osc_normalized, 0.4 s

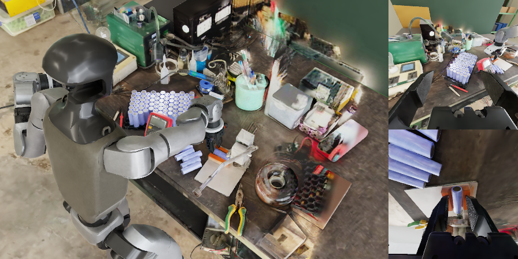R 336 -108 39, -1 -17 -99, 100 4 -1, 27. L 166 279 217, 90 -36 -25, -36 -93 3, 82. Camera -266 -571 1030, 47 44 -76, 68 -74 0

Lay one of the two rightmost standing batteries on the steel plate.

[0.002, 0.009, 0.029, -0.005, -0.003, 0.002, 0.35, 0.000, 0.000, 0.000, 0.000, 0.000, 0.000, -1.00]
